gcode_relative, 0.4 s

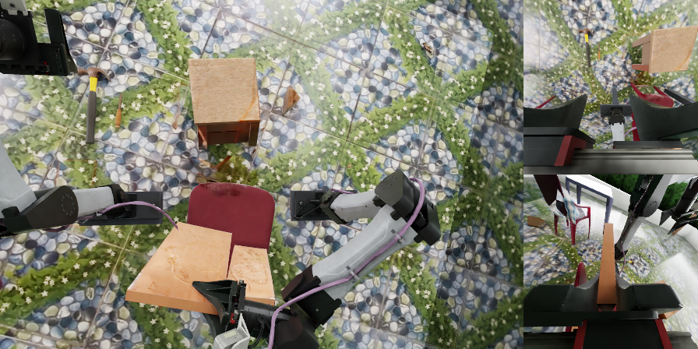R -168 72 307, 25 97 -6, 92 -22 32, 22. L 269 353 324, 47 1 -88, 0 -100 -1, 87. Camera 3 23 865, 11 -14 -98, -1 -99 14

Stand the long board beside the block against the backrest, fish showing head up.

T1 G91 G1 X-5.7 Y0.7 Z-1.3 A0.7 B0.3 C0.4 S0.0
